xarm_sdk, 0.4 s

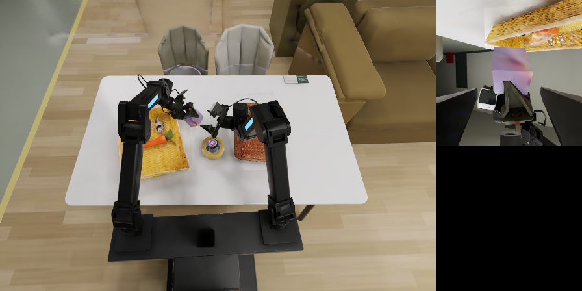R 456 -5 182, 41 86 -29, -90 43 0, 81. L 484 56 157, -5 -68 -73, 31 69 -66, 62. Camera -145 -32 1052, 47 -2 -88, -5 -100 0
right.set_servo_cartesian([456.3, -5.1, 182.1, 179.4, 73.3, -116.2])
right.set_gripper_position(734)
left.set_servo_cartesian([484.4, 55.8, 157.1, -138.1, 10.2, 164.5])
left.set_gripper_position(556)

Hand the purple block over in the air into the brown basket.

right.set_servo_cartesian([454.1, -4.4, 175.4, 176.1, 72.6, -119.7])
right.set_gripper_position(724)
left.set_servo_cartesian([481.5, 53.4, 156.6, -137.0, 10.1, 164.1])
left.set_gripper_position(188)
